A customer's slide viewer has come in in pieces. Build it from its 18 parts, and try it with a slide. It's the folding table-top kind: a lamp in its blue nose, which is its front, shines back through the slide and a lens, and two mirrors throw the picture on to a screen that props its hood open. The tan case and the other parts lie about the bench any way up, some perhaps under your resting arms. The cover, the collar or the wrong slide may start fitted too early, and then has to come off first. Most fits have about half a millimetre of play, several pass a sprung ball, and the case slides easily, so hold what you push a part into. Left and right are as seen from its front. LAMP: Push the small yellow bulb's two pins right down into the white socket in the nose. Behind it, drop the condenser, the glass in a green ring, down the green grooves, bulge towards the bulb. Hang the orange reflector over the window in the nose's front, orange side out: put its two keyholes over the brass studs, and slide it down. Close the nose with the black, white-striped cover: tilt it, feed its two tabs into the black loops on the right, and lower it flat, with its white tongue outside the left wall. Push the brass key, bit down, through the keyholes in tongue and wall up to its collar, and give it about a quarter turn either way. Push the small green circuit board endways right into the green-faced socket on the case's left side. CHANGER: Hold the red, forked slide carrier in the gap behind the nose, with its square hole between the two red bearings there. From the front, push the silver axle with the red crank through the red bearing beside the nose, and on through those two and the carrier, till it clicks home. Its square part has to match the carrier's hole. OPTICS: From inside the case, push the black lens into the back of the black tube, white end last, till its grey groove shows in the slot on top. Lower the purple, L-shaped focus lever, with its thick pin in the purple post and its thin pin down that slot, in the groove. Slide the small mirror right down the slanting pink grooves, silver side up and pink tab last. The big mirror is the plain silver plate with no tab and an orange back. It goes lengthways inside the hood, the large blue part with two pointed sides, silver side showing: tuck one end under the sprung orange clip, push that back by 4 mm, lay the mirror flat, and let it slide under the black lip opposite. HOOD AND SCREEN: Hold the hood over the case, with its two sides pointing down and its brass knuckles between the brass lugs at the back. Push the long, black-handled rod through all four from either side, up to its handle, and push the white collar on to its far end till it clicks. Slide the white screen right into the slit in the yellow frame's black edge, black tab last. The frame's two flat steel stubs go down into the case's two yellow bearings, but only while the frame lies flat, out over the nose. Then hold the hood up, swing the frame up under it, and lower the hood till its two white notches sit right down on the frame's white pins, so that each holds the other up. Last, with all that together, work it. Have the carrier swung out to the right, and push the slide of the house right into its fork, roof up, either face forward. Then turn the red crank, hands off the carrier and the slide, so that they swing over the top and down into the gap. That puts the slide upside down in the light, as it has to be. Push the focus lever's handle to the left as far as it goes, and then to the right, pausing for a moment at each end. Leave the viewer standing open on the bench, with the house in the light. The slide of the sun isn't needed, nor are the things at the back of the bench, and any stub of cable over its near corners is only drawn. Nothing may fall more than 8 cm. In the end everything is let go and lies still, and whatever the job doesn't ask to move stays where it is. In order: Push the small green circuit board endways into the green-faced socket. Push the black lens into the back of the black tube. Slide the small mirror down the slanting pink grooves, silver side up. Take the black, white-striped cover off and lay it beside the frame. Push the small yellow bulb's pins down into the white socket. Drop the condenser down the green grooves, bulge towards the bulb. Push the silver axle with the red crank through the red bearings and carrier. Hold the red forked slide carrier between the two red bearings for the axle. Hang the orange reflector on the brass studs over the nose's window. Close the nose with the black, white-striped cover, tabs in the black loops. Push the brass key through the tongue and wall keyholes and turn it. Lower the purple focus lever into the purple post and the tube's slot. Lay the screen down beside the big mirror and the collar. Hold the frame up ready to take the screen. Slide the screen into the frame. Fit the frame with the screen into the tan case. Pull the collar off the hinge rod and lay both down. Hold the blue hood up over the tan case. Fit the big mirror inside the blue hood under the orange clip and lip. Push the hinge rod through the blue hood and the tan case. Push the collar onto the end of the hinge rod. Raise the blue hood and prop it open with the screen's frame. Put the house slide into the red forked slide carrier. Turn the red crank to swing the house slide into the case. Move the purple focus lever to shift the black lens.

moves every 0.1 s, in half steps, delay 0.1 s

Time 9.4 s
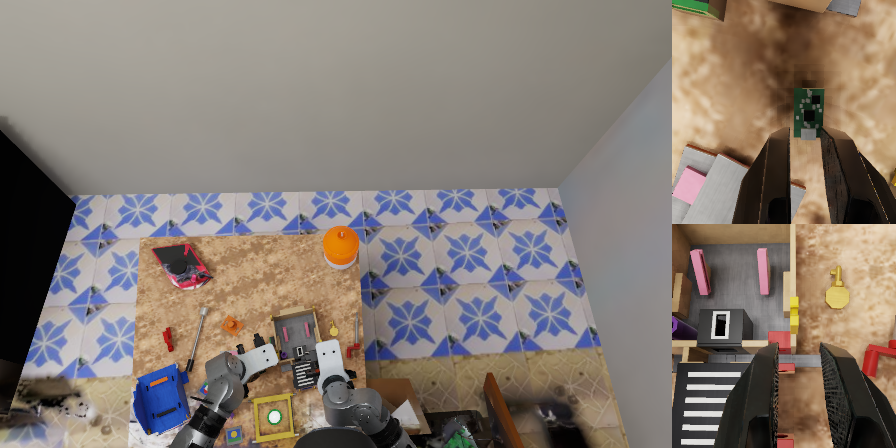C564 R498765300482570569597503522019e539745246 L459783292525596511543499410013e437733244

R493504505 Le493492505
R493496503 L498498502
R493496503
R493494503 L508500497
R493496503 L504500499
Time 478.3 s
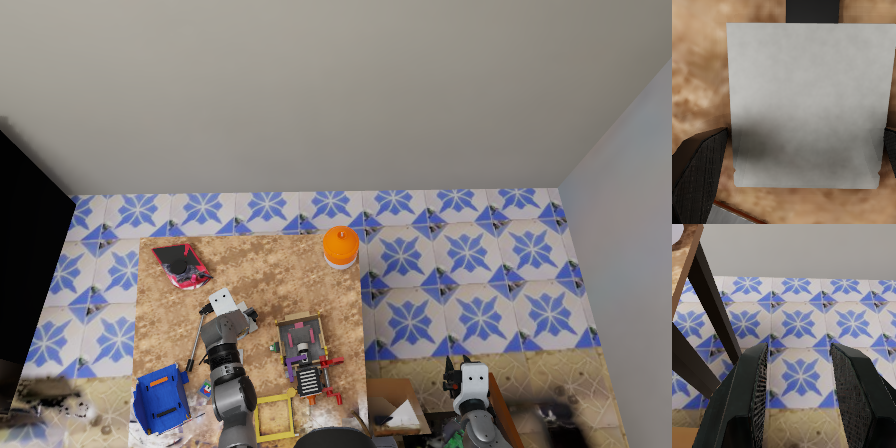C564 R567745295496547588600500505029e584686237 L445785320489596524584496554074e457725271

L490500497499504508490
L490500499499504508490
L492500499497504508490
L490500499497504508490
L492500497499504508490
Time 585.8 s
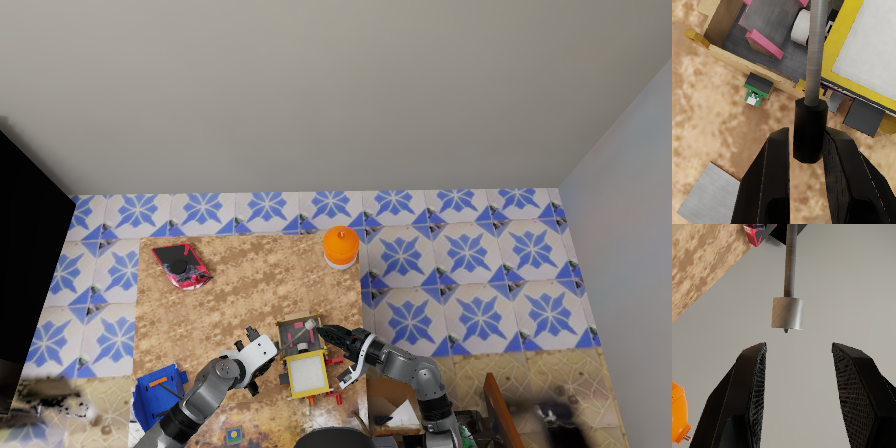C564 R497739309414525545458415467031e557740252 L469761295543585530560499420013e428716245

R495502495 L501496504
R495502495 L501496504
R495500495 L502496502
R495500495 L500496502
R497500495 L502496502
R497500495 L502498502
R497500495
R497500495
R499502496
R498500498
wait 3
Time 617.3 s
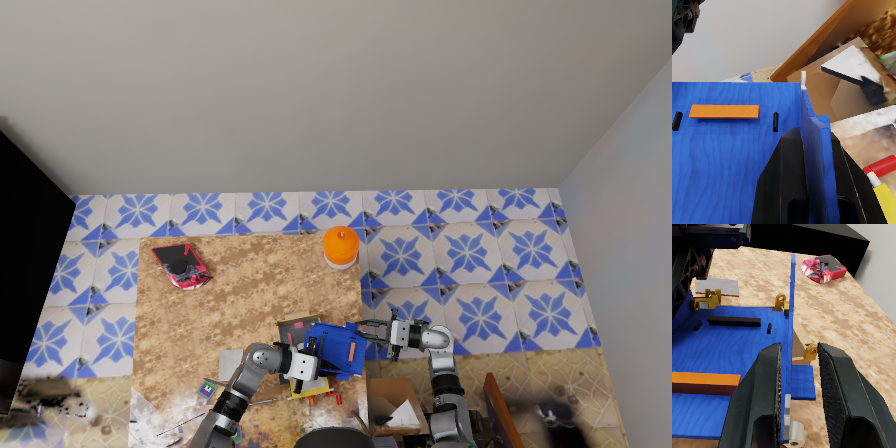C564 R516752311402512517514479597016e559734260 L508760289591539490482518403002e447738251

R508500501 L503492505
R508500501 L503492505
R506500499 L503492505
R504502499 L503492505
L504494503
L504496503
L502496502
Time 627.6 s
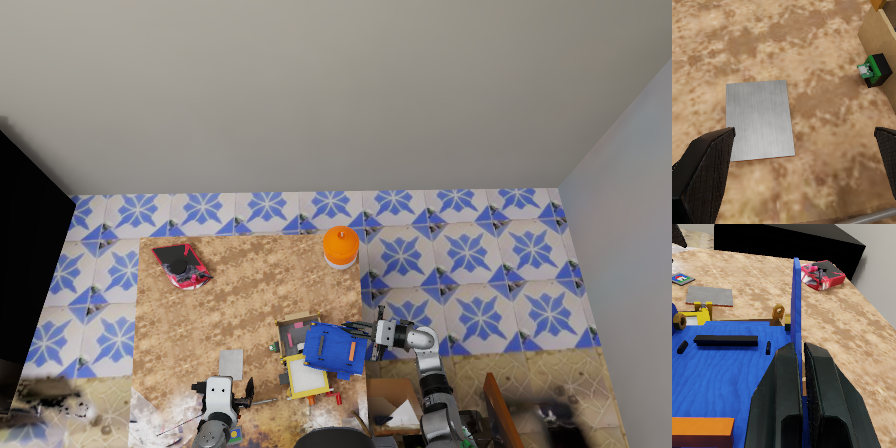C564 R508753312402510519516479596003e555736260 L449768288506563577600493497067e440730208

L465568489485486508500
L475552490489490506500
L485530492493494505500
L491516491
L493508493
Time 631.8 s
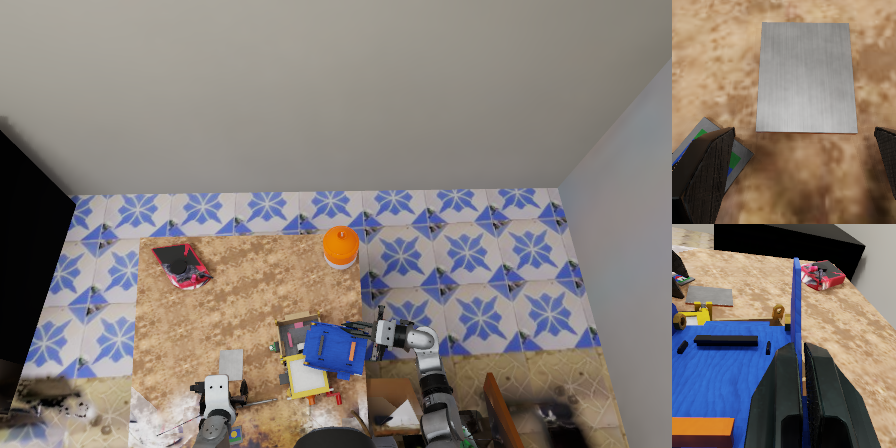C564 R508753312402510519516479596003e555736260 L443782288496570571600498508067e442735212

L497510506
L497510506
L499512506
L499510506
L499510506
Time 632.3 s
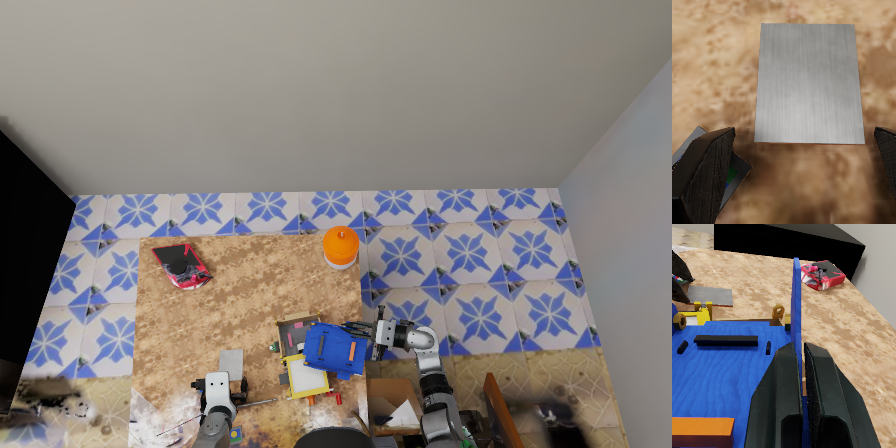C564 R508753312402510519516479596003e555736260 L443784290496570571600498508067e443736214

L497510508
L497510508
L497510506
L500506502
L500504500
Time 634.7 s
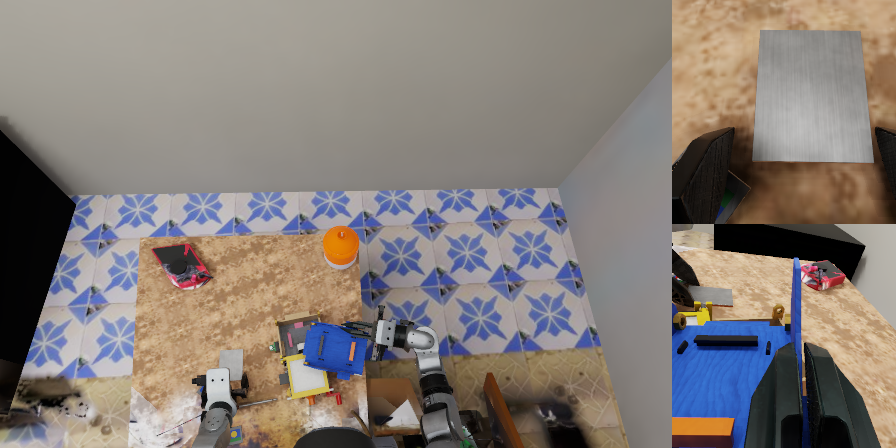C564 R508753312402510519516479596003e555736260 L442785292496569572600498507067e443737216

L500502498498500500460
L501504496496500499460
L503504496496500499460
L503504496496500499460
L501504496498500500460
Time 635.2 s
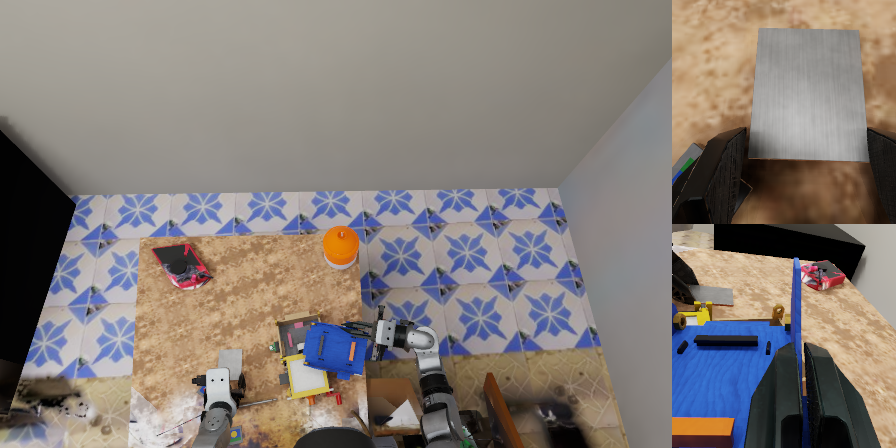C564 R508753312402510519516479596003e555736260 L442785292495569572600499508056e443737216

L501504496
L501504496
L503504496
L503504496
L500500500500500500490
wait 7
L500482500
L502462500
L516436504507512497490
L526416514517524494490
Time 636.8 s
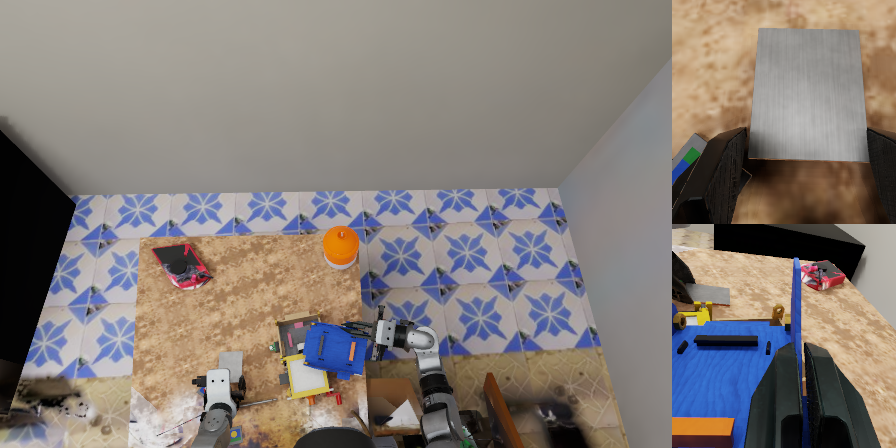C564 R508753312402510519517479596003e555736260 L443783290496571570600499507056e442736215

L547412521524544491490
L565414526530558488490
L573420527532568489490
L575426525533570493490
L573434523531572498490
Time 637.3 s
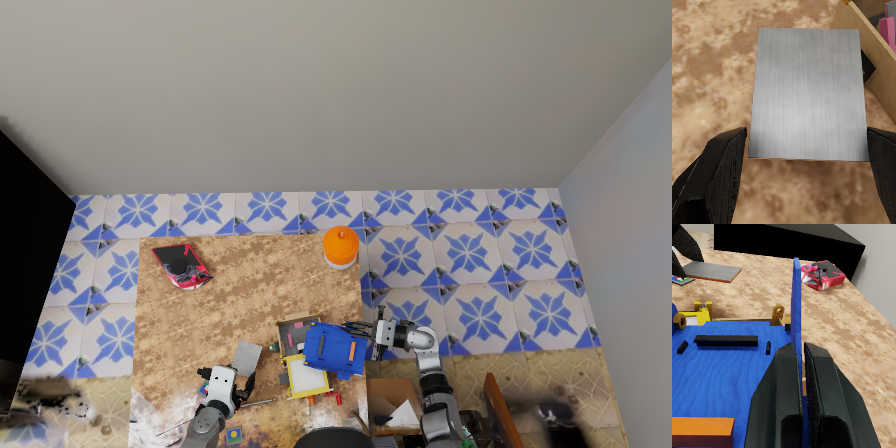C564 R508753312402510519517479596003e555736260 L454769293529559575595493470056e436730215

L574440521526572502490
L574444521523572507490
L572450517521572511490
L573456515518572517490
L571462512515570520490
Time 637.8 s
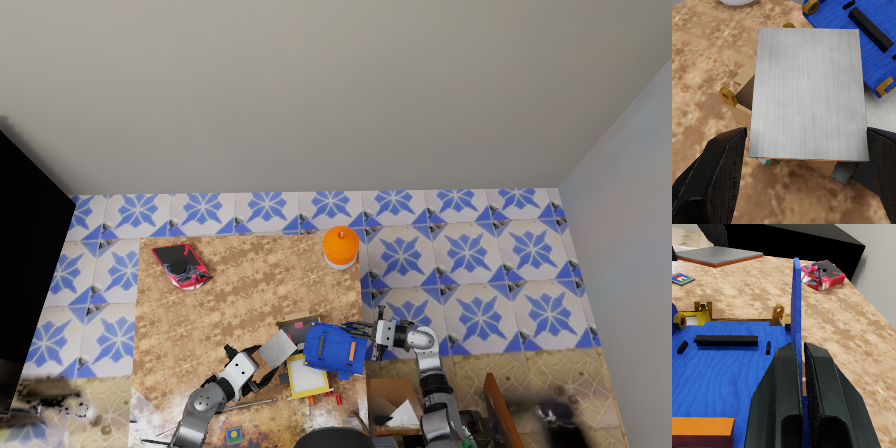C564 R508753312402510519517479596003e555736260 L471757298565549558565503424055e431726226

L571466510512568526490e501492591
L569472510510566530490
L567478512509562538490
L565486512506560541490
L555500508502548539490
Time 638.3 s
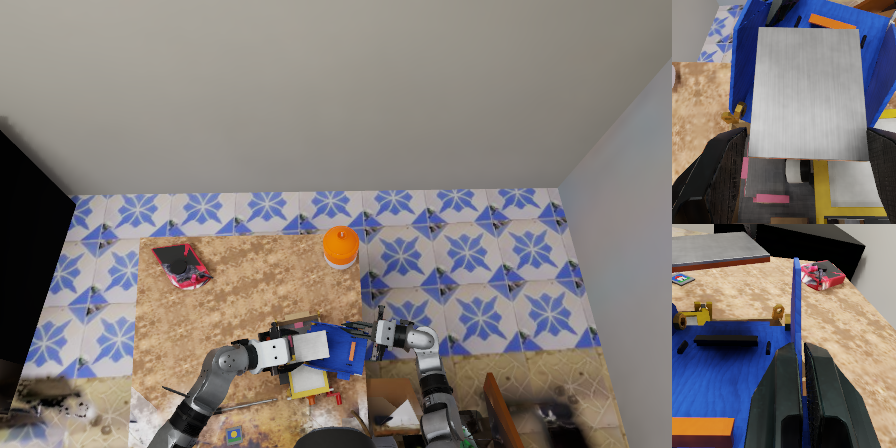C564 R508753312402510519517479596003e555736260 L489749300576560523514519403055e432724247

L545512509501540536490
L527518508502524529490
L516516513503516519490
L504506513505506509490
L504492515508502503490
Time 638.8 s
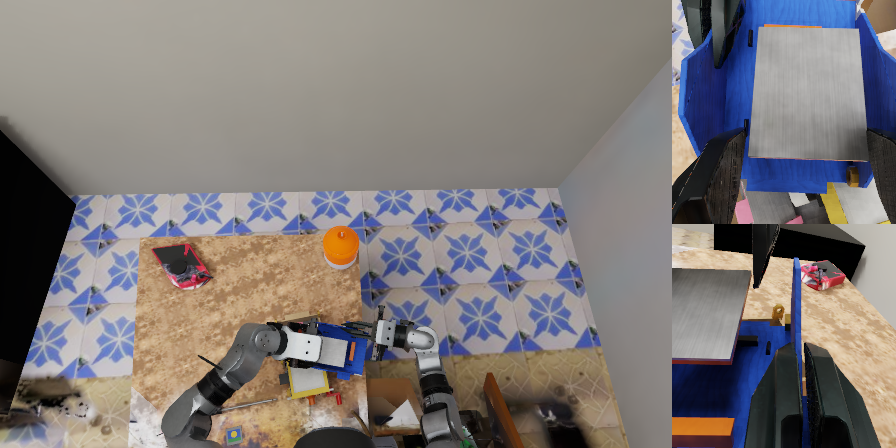C564 R508753312402510519517479596003e555736260 L497754300565576504485517403055e439721261

L502484514508500499490
L502480514508500497490
L504480515508500497490
L504480515508500497490
L504480515508500497490
L504480515508500497490
L504480515508500497490
L504480515508500497490
L504480515508500497490
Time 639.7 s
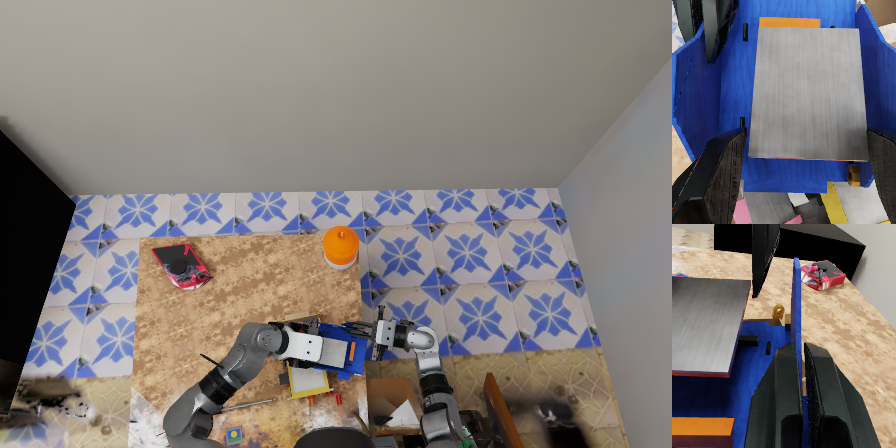C564 R508753312402510519516479596003e555736260 L497754300564577503485517403055e439722261

L502482512507500497490
L501486508
L499492504
L499494504
L499496504
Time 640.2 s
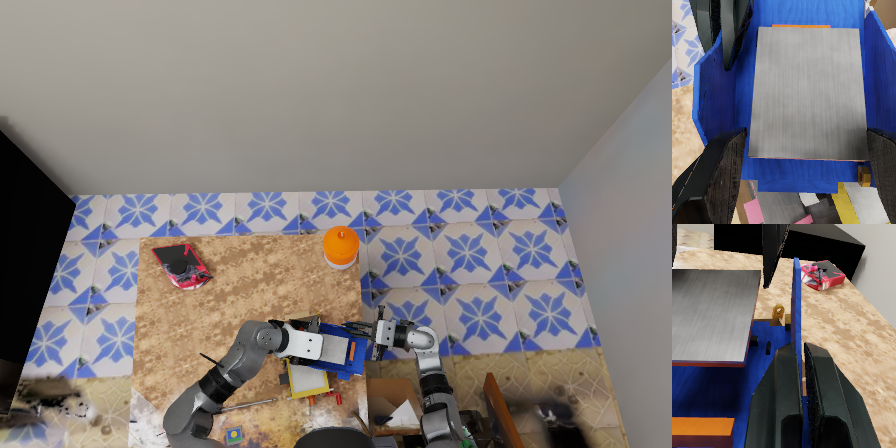C564 R508753312402510519516479596003e555736260 L497753302565576505485520403055e439721262

L499496504
L500496502
L500496502
L500496502
L500496502
L500496502
L500496502
L500496502
L500496502
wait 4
L502510502
L503518505499500496490
L504518503
L502524500
L502524500
L504524501496500497490
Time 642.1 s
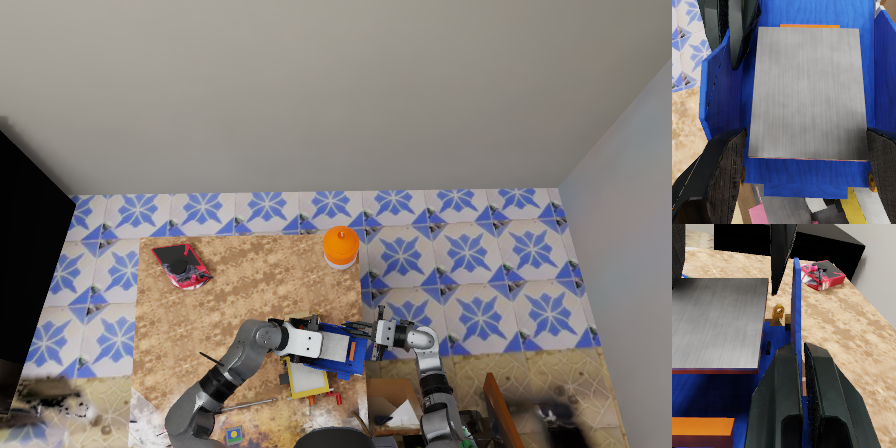C564 R508753312402510519516479596003e555736260 L498754303567574506486521403055e440722262

L502520498
L502520498
L502520498
L504522499
L503520496
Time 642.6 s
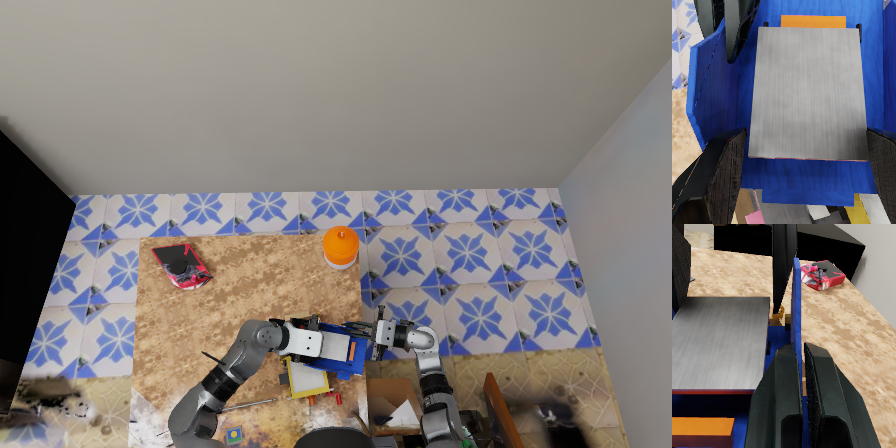C564 R508753312402510519516479596003e555736260 L498757304568573506486520403055e441724262

L503516496
L501512496
L503508494
L503508494
L503508494
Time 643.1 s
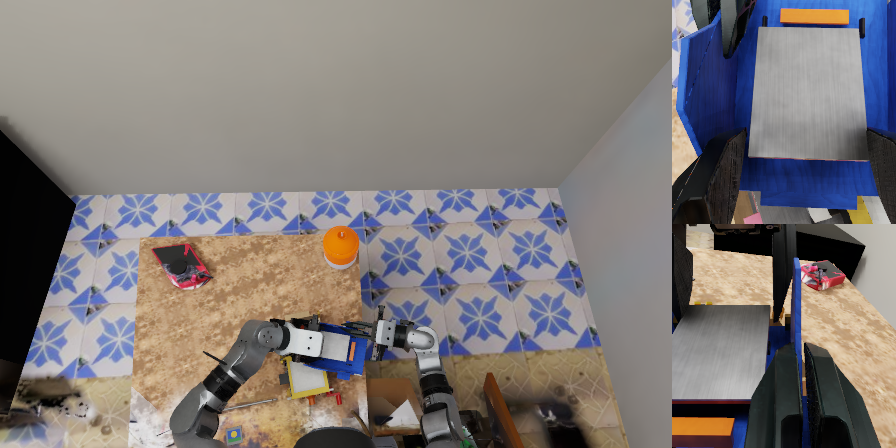C564 R508753312402510519516479596003e555736260 L498758304568573506486520403055e441724262

L503508494
L501508494
L501508494
L501508494
L503508494
L503508494
L501506496
L501504496
L501504496
L501504496
L501504496
L501504496
L503504496
L502504498
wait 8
L500502500501500504490
hold
hold
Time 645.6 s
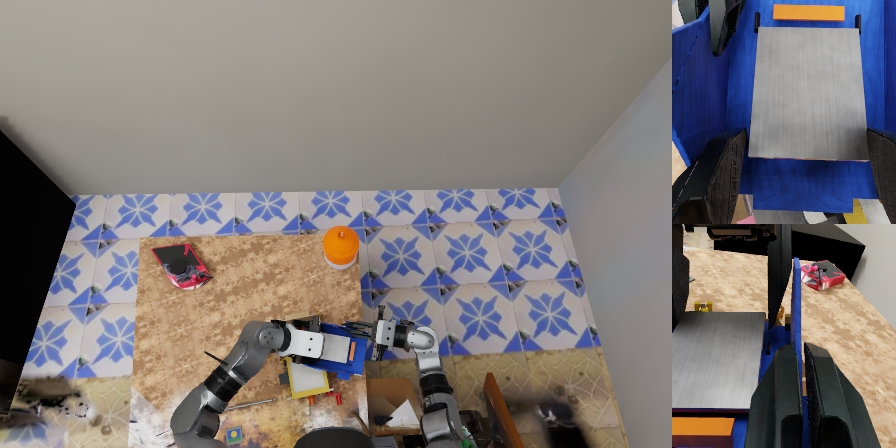C564 R508753312402510519517479596003e555736260 L498760303567574505486519403055e441724262

L502496502
L502496502
L502496502
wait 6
L504502499
L508506499
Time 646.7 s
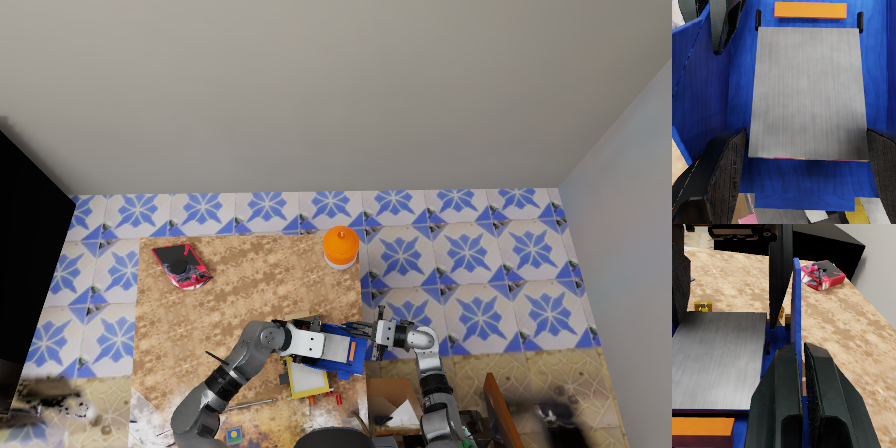C564 R508753312402510519517479596003e555736260 L499760303566575505486520403055e442724262

L512506498500502498490
L514504500501502496490
L512504500
L512504500499500496490
L508502499
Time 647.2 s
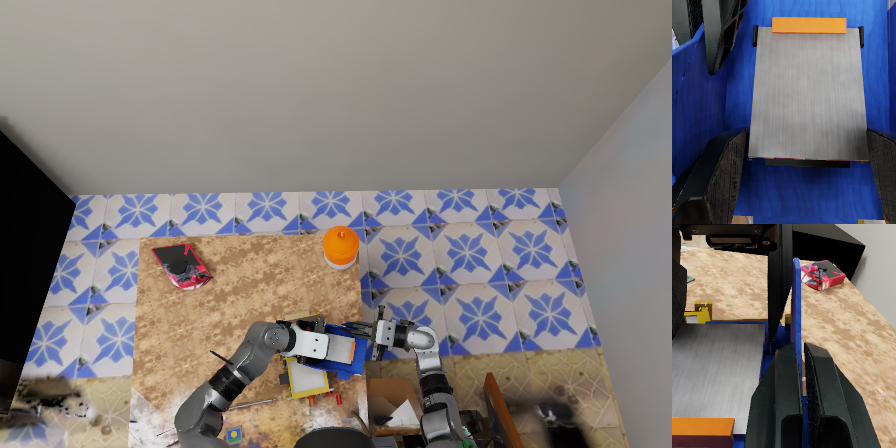C564 R508753312402510519517479596003e555736260 L501760303567574505485520403055e443725262

L510502497
L512502498499502496490
L512502498
L515502496
L517502496501500496490
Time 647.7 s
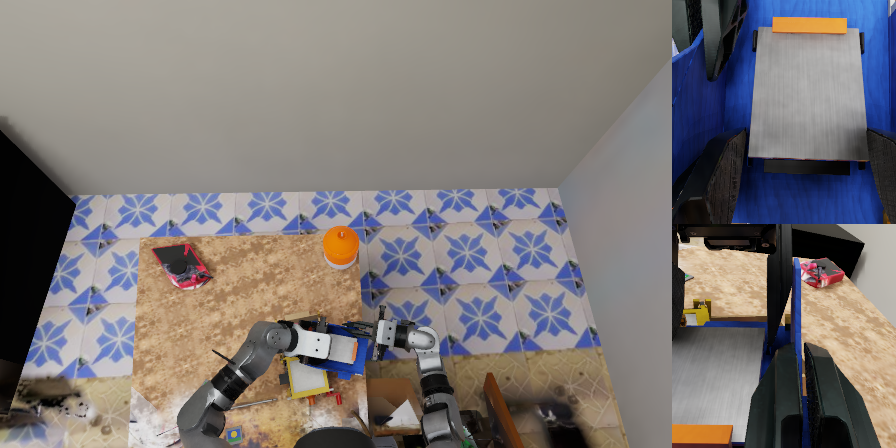C564 R509753312402510519517480596003e556736260 L503761303568573504485520403055e444726263

L515502496
R498498500 L512500498
R496498499 L510500497
R496498499 L508502499
R496496499 L508500499
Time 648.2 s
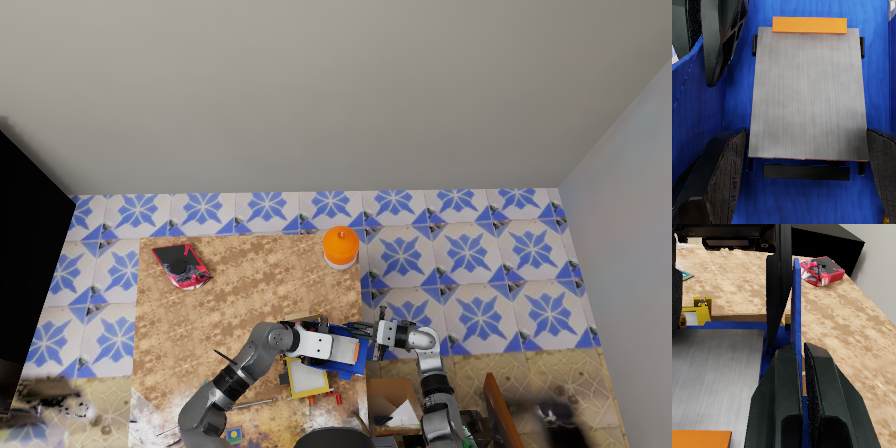C564 R509754312403511520517480596003e556736260 L503761303568573504485519403055e444726263

R496496499 L506500499
R496496499 L506500499
R496496499 L508500499
R496496499 L508500499
R496496499 L506502501499502490490
R496496499 L504504501498504484490
R496496499 L504508503497506477490
R496496499 L506510501496506475490
R496496499 L506510501496504475490
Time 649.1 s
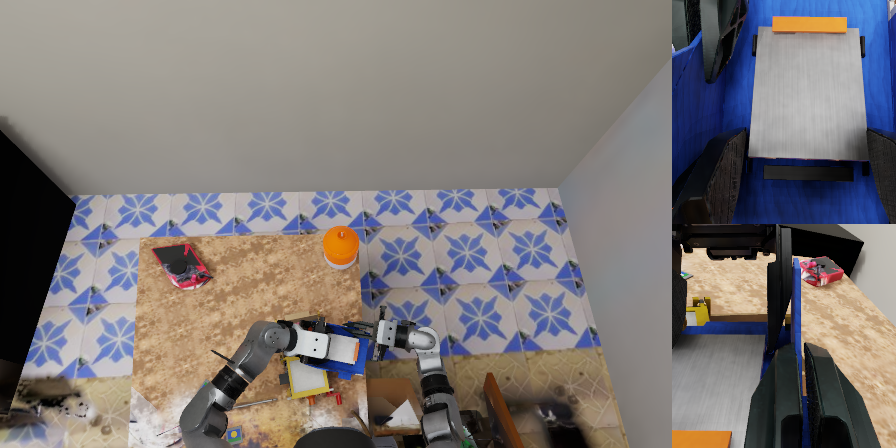C564 R509754312403511520517480596003e556736260 L504762303574568502484520403055e445727262

R496496499 L506510501496504475490
R496496499 L506506499497502481490
R496496499 L504504499497500490490
R496496497 L507500497497500493490
R496496497 L507500497
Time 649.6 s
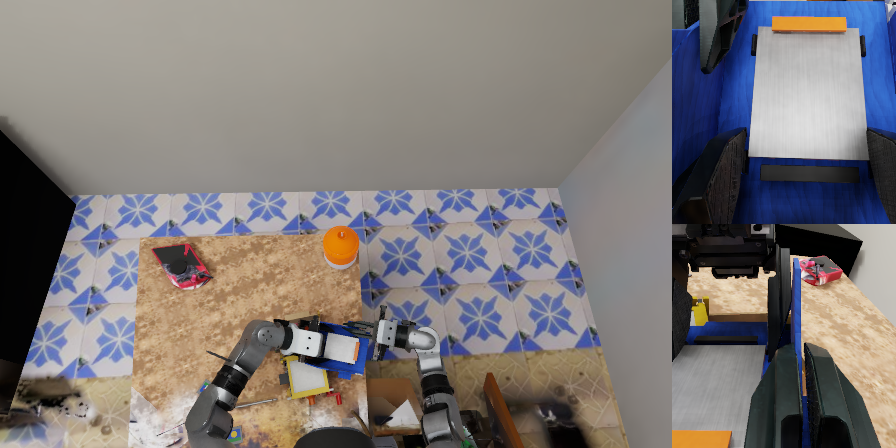C564 R509754313403511520518480596003e556736260 L504763304580559499484521404055e447730262

R496496497 L507500495
R496496497 L507500497
R496496497 L507498497
R496496499 L507500497
R496496499 L507500497499500496514
R498496498 L507500497499500496505
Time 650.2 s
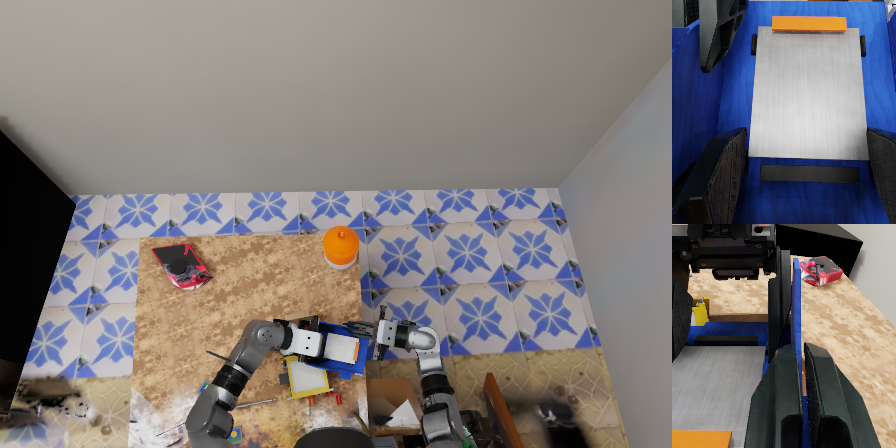C564 R509754312403511520518480596003e556736260 L504763304581559499484520403056e447730262

R498496498 L508498497
R496496499 L507498497
R496496499 L507500497
R498498500 L507498497
R498496500 L507498497
L507498497
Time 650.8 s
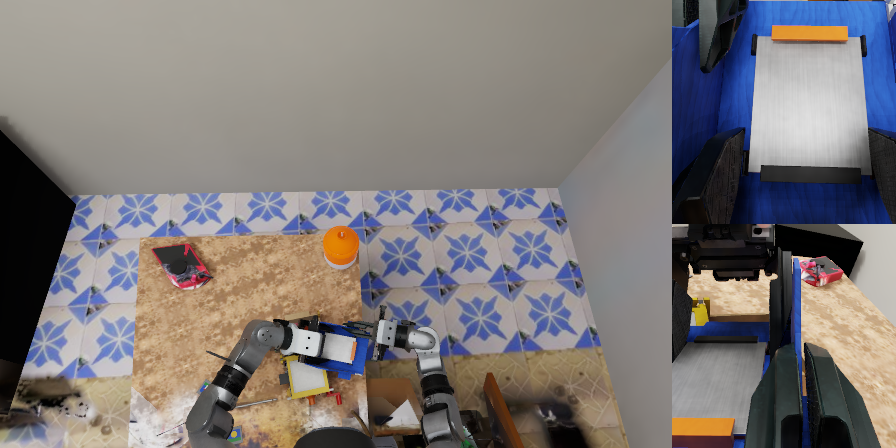C564 R509754312403511520518480596003e556736260 L504764304581559499484520403057e447730262

R498496500 L507498497
R498496500 L507500497
R498496500 L507498497
R498498498 L507498497
R498498500 L507498497
L505496497
L500494498500500498500
L498494498
L496492499
L494490499
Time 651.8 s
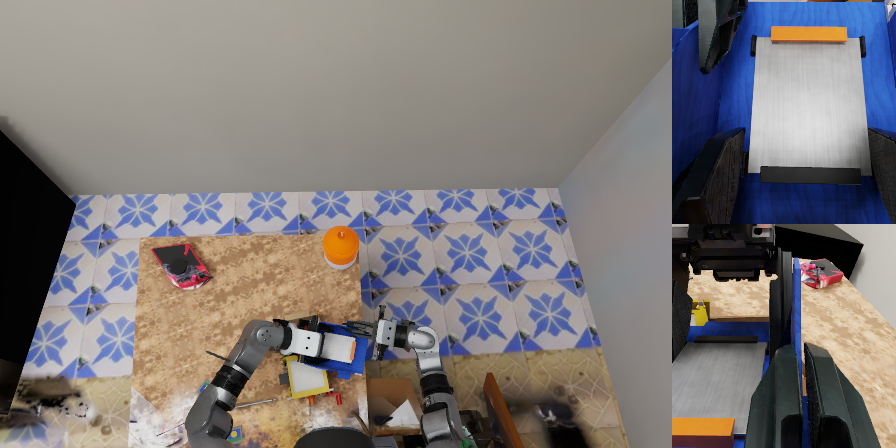C564 R508753312402510520517479596003e555736260 L503763304581559499483521404057e446729262

L494490499
L494488499
R504504499 L492488499
R504504499 L488486498
R504506499 L488486500
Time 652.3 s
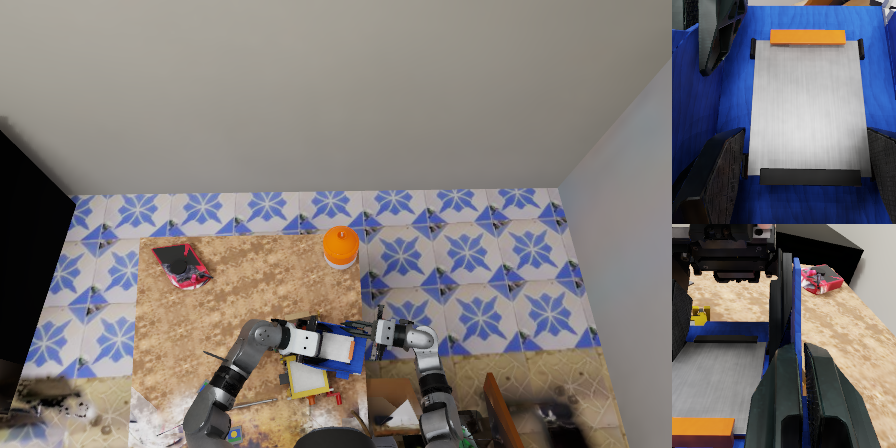C564 R508752312402508519517478596003e555736261 L503762303581559499483521404057e446729261

R506508501 L486486500
R508512501 L486486502
R510512501497502495498 L484484502
R512514500497502493498 L484484502
R514516500495504493498 L483486504
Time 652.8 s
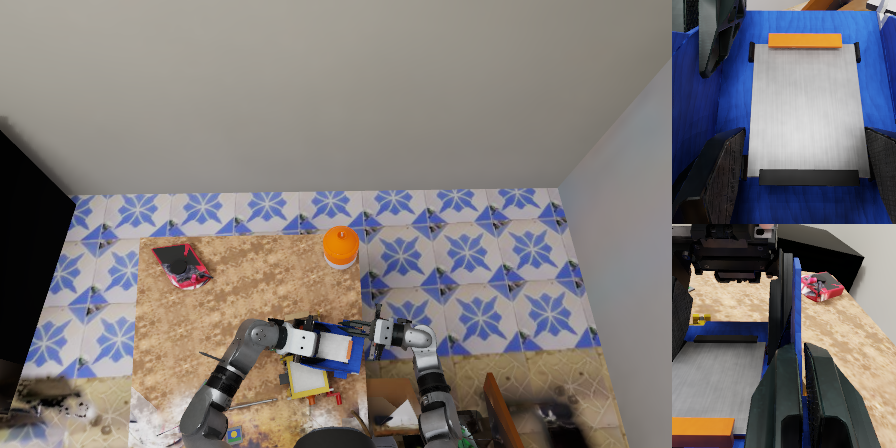C564 R506751312402506518516477596003e555736261 L501760303581558498483521404057e444728261

R514520500495504493498 L500500500500500500500
R516520500495504493498 L500500500
R518520501495504493498
R516518502495504493498
R516518502495504493498
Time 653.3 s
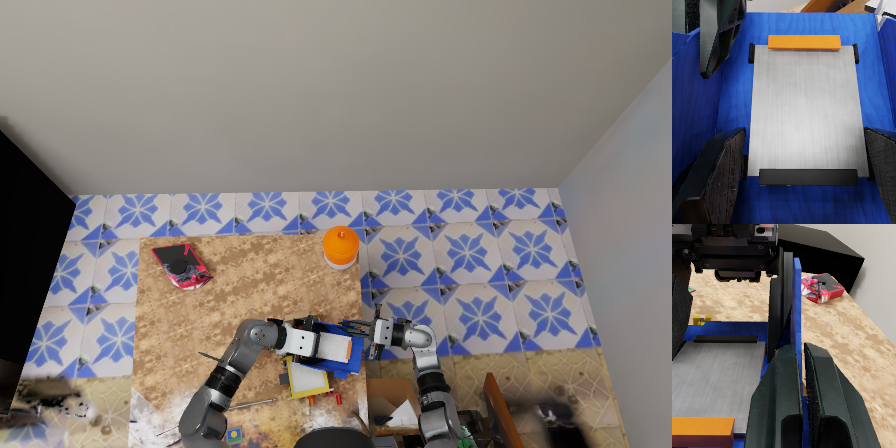C564 R506751312402506517515477596003e555736261 L501760303581558498483520404057e444728261

R516518502495504493498
R514518502495504493498
R514518502495504493498
R514518502495504493498
R514518502495504493498
R516518502495504493498
R514518500495504493498
R514518500495504493498
R514516500495504493498
R512516500495504495498
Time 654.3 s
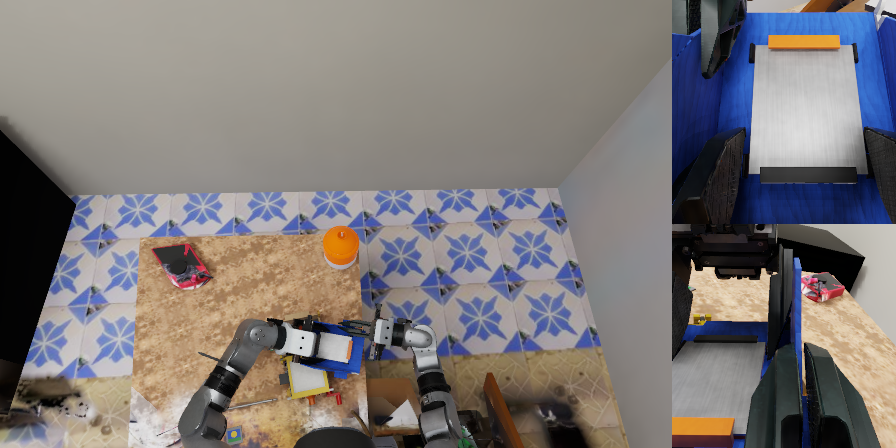C564 R506751312402507517515477596003e555736261 L501760303581558498483521404057e444728261

R512516500497504495498
R512514500497504495498
R512514500497504495498
R512514502497504495498
R512514502497502495498
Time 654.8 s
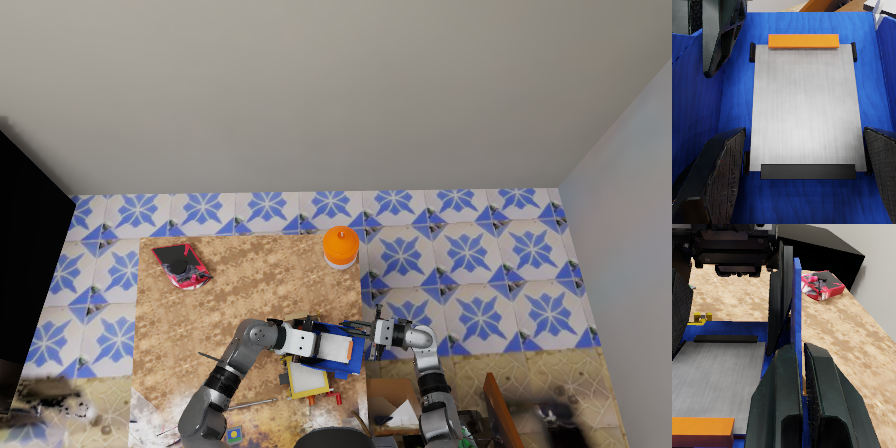C564 R507751312402507518516478596003e555736261 L501760303581558498483521404057e444728261

R512514502497502495498
R510512501497504495498
R510512501497504495498
R510512501497504495498
R510512501497502495498
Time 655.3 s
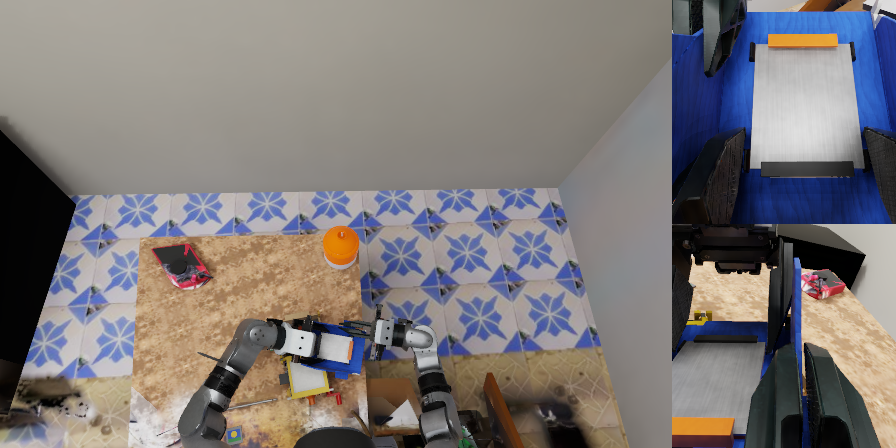C564 R507751312402508518515478596003e555736261 L501760303581558498483521404057e444728261

R510510501497502495498
R510510501497504495498 L502500500500500500496
R510510501496504497498
R506506501
hold
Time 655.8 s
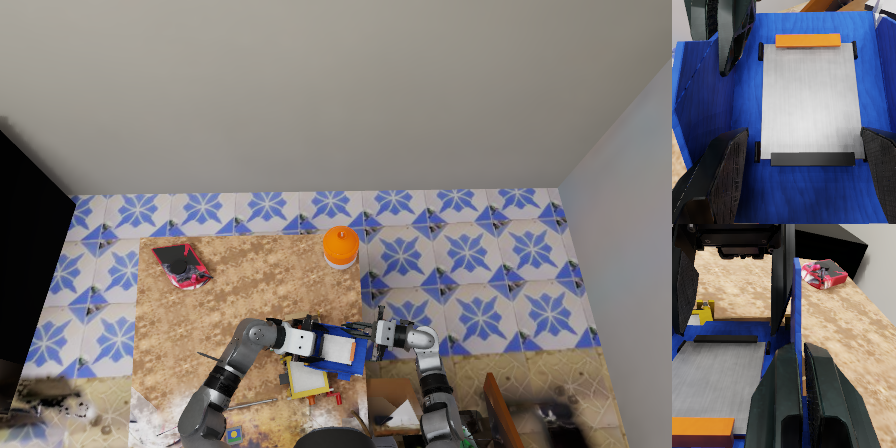C564 R508753312402510518515479597003e555736261 L501759303581558498483521404054e444728261

R502496502 L502502498
R499494504 L500500500
R499494504
R500496502
R500496502
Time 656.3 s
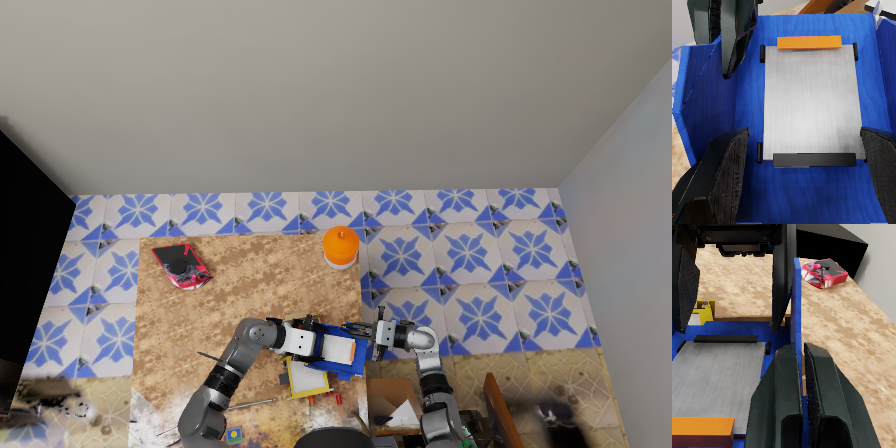C564 R508754312402510518516479597003e555736260 L501759303581558498483521404053e444728261

R500496502
R500496502 L490492499500500500488
L480480497500500500488
L472468496500500500493
L473464494
L477468495
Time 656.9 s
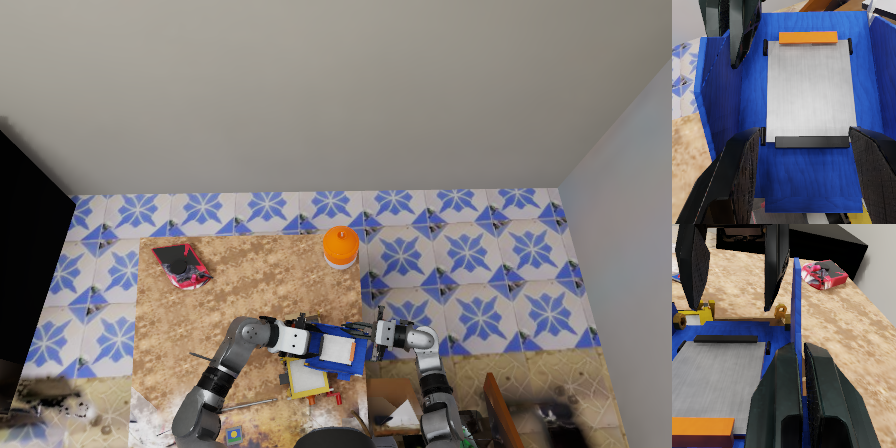C564 R508753312402510518515479597003e555736260 L497756303581559499483521404042e441726260

L481474495
L490484497
L496492497
hold
hold
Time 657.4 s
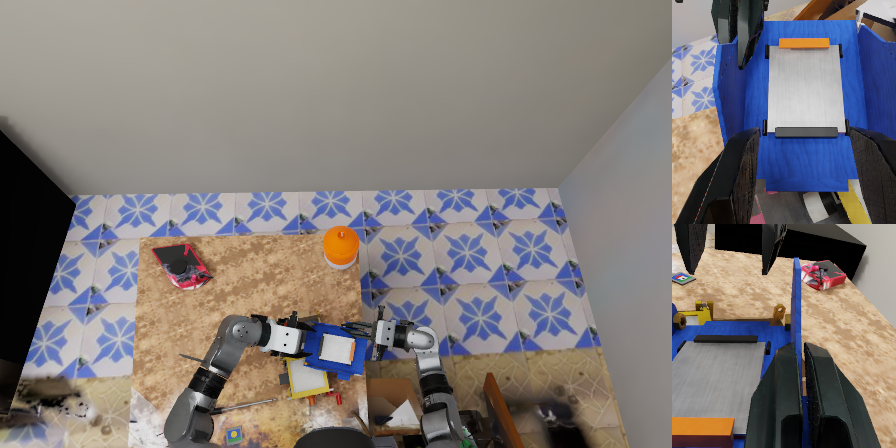C564 R508753312402510519516479596003e555736260 L494752303581558498483521404042e439724259

hold
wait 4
L484500500499484494485
L467496501497468490485
L443498500496448483491
L431496500495438481500
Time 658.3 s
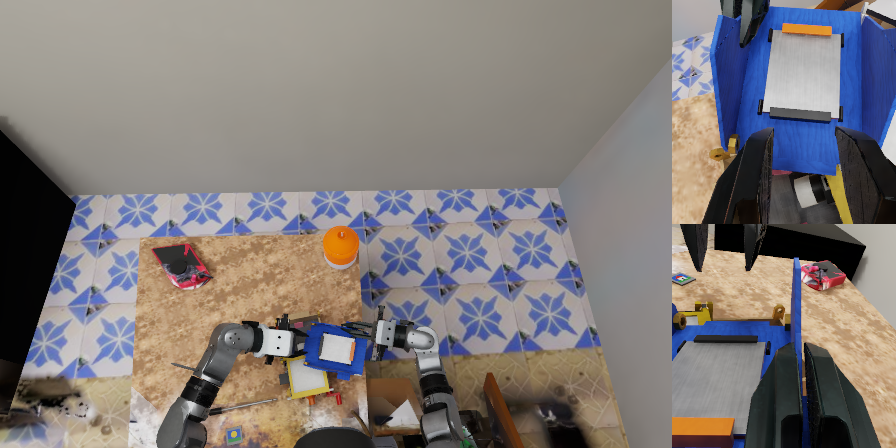C564 R508753312402510519516479596003e555736260 L489753302583556507496519402028e436724254

L416520496490432484500
L410538497488434488500
L406566492482444497500
L404580490477456507500
L397584475470474524500
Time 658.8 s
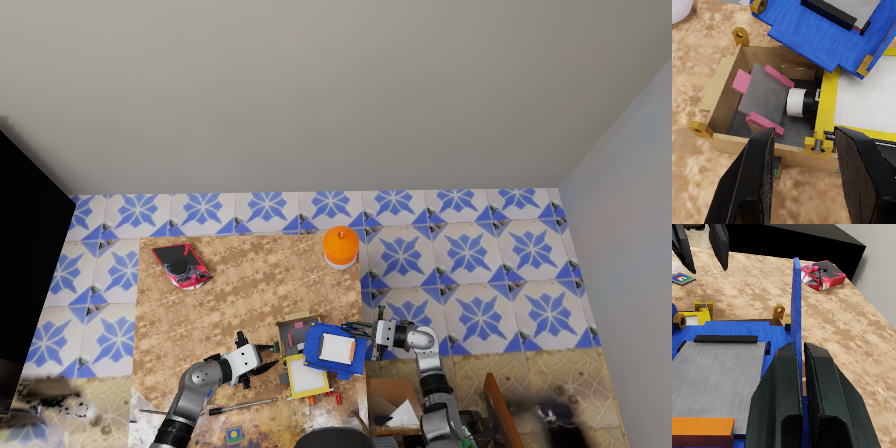C564 R508753312402510519516479596003e555736260 L471763299575554538542505409027e429724237

L392582454464488537500
L392562426462508553500
L393546405461520561500e479448481
L405528403469530560500e481444477
L422518412478532555500
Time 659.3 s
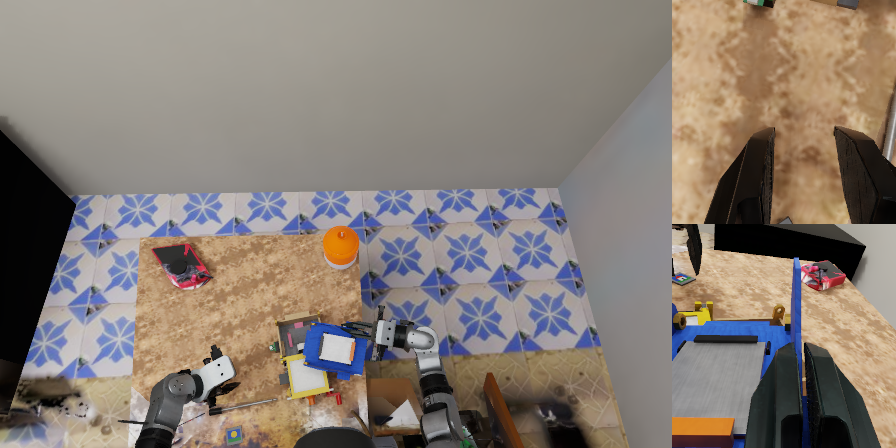C564 R508753312402510519516479596003e555736260 L448775286554581523543497410027e426716233

L436512428487530551500
L450514438490530543500
L464512456493524531500
L468512467494518525500
L479510477496510516500
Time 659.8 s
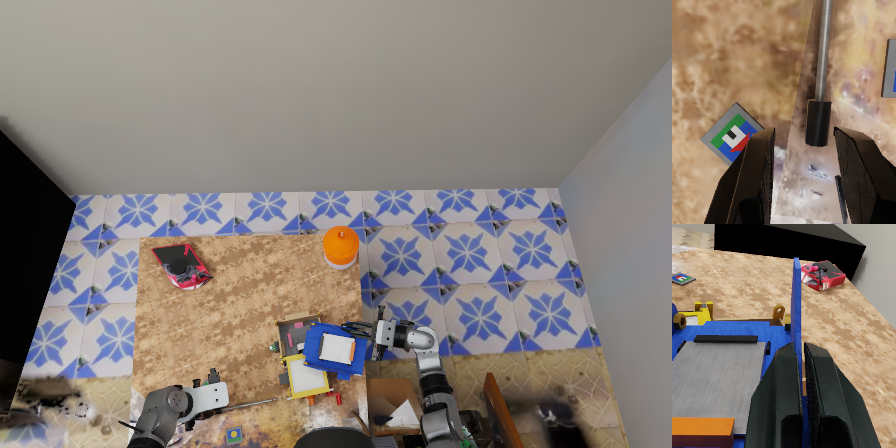C564 R508753312402510519516479596003e555736260 L437777273529595506524498403027e424707230

L486508484497506510500
L488508488497502506500
L490506488497500506500
L490506488
L489506490
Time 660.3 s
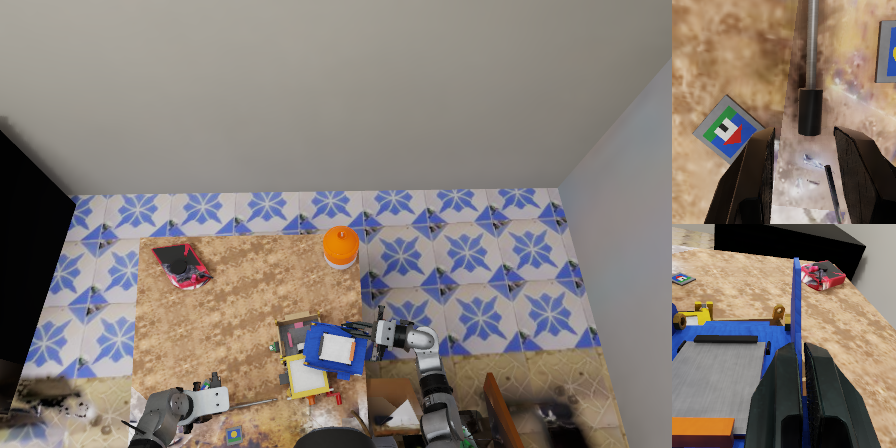C564 R508753312402510519516479596003e555736260 L437777271526596505521499402027e424706230

L489506492
L489506492
L489506492
L489506492
L489506492
L489506492
L489506492
L489504492
L493504495
L496502497
